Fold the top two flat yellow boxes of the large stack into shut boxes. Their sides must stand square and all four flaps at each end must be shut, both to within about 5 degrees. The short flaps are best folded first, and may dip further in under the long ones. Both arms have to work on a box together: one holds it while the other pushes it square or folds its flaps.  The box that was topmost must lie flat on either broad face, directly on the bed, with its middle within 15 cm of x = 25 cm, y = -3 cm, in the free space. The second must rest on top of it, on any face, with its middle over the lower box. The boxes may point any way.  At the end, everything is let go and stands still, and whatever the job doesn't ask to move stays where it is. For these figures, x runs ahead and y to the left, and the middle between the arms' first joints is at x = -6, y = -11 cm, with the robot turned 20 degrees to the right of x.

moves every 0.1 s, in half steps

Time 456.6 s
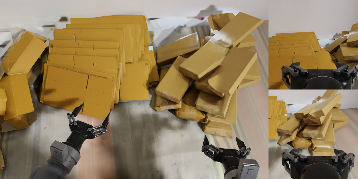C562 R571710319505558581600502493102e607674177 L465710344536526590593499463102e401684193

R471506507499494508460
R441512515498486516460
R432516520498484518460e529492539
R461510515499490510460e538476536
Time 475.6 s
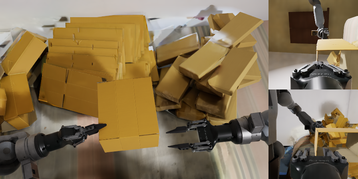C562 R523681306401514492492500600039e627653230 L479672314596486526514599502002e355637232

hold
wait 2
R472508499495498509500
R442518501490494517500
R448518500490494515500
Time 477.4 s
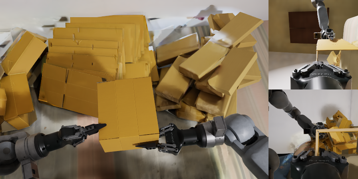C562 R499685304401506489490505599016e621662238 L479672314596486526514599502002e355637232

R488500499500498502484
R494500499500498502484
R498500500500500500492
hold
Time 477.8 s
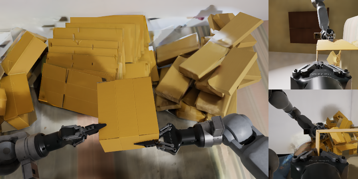C562 R498684304401505489489505599003e620663239 L479672315596486526514599502002e355637232

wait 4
L500500500500500500521
L500500500500500500522
L469502495500500500517
L441502493500500500505e499474470
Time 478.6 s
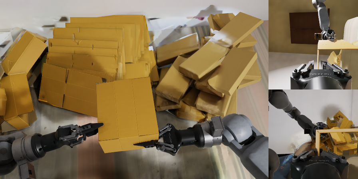C562 R498684304401506489489505599003e620663239 L477672314596486525514599502022e355637230

L425510497e497464472
L451510498
L471514529498498504478
L480514555498500504479e492476567
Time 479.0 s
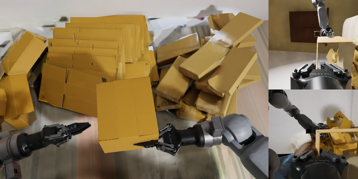C562 R498684304401506489489505599003e620663239 L466673317596487526513599501007e354632230

L481516563500500504488e491472582
L487524562501500506500
L494528567499498506500
L496526567
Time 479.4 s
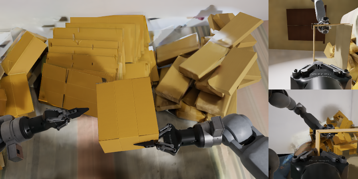C562 R498684304401506489489505599003e620663239 L464677330596489527511599501000e354627248

L497528565499500506500
L498530567499500508500
L499526563
L498520536
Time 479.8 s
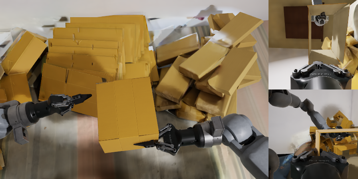C562 R498684304401506489489505599003e620663239 L465681343596492526508600501000e358620268

L497522527
L497518530498498504500
L499516530e514494533
L499512524
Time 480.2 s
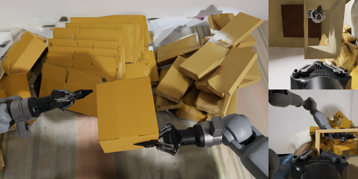C562 R498684304401506489489505599003e620663239 L464684348596494527506600500000e361618275

L500510520
L500508516
L500508514
L498508514500500502500
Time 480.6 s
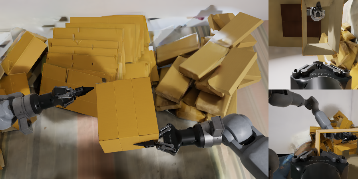C562 R498684304401506489489505599003e620663239 L465685352596494527506600500000e364617281

L498508514
L500504514
L501504506
hold
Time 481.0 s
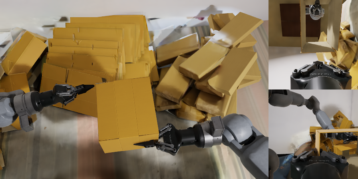C562 R498684304401506489489505599003e620663239 L465686354596495527506600500000e365617283

hold
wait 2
L524500499500498502500
L550498496502494504500
L548492462
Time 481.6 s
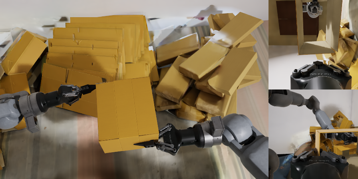C562 R498684304401506489489505599003e620663239 L470686353595496530503600502000e365617282

L532492432
L517498438
L536494450
L553494454
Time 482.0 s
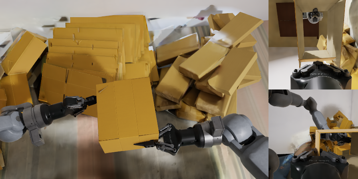C562 R498684304401506489489505599003e620663239 L476686343595496530503600502000e362618277

L538496465
L536496482
L546498495
L539496491
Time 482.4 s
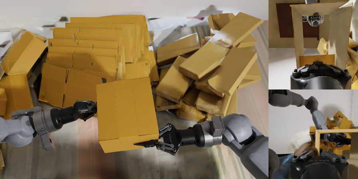C562 R498684304401506489489505599003e620663239 L484685340595496530504600502000e364618280

L517498492
L481502478
L459502458
L446504452
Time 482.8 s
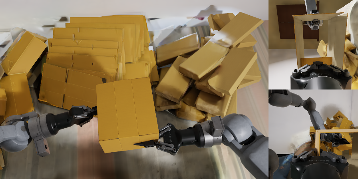C562 R498684304401506489489505599003e620663239 L479686334595496529503600502000e360619273

L466498468
L485498459
L495496436
L495496424
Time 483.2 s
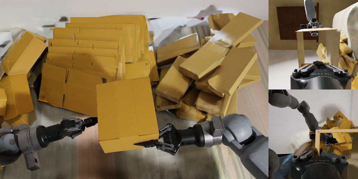C562 R498684304401506489489505599003e620663239 L474687324595497530503600502000e355624256

L501492454
L499494454
L495498436
L494500426
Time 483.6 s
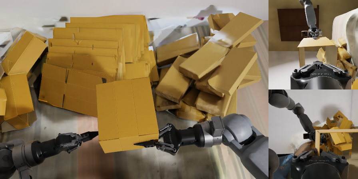C562 R498684304401506489489505599003e620663239 L473687312595496530503600502000e353627241

L499494454
L498494452
L495496436
L494500426
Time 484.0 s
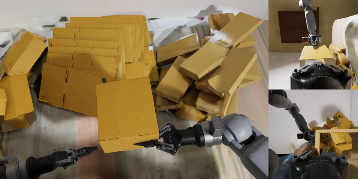C562 R498684304401506489489505599003e620663239 L471687300595496530503600502000e354626229

L497496454e508502443
L529494491e503520488
L560492511
L544488535
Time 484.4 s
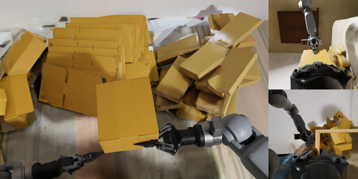C562 R498684304401506489489505599003e620663239 L477686299595496530504600501000e354628228

L515492557
L500500552
L515502547
L534502552
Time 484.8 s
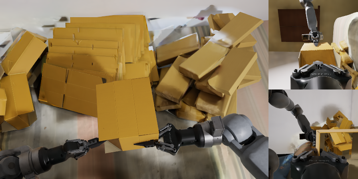C562 R498684304401506489489505599003e620663239 L480686310595496530504600501000e353630241

L526500533
L528502513
L542500513
L535494506e505524511
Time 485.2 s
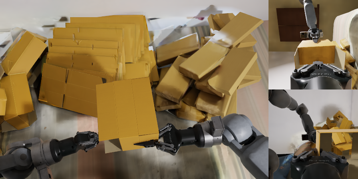C562 R498684304401506489489505599003e620663239 L487686315595496530503600502000e354629253

L516494498e501524488
L483486492
L464472488
L437456477e493510348
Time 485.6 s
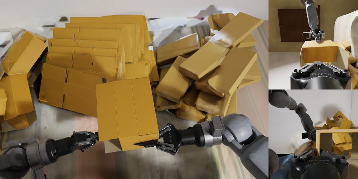C562 R498684304401506489489505599003e620663239 L482682313596496529504600501000e354628246

L433444478e502516327
L446440486
L460436481
L458440481
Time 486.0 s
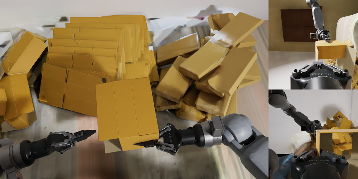C562 R498684304401506489489505599003e620663239 L470670309595496530504600501000e355628220

L505466491e501482488
L553492504e488492550
L552528496
L526556495
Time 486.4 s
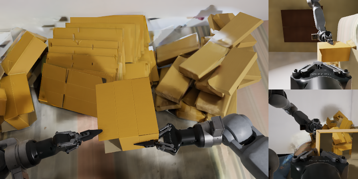C562 R498684304401506489489505599003e620663239 L477671309595495530504600502000e354627225

L506548499
L521540504
L541546505
L528532501
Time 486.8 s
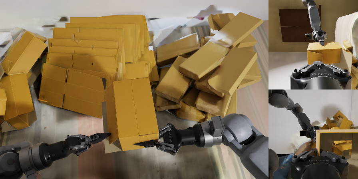C562 R498684304401506489489505599003e620663239 L481679310595495530504600502000e353627239

L526516501
L539506508
L534502500
L517498494
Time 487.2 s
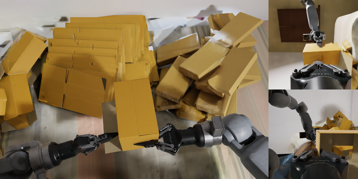C562 R498685304401506489489505599003e620663239 L487682311595496530504600502000e354625253

L483516492
L457532491
L441548495
L458536499
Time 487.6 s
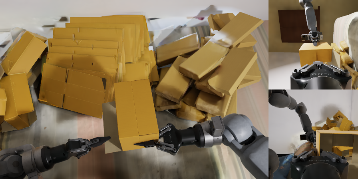C562 R498684304401506489489505599003e620663239 L479688310595495529504600502000e355625253

L472546499
L475560497
L473568497
L477574489498504504500e557504626
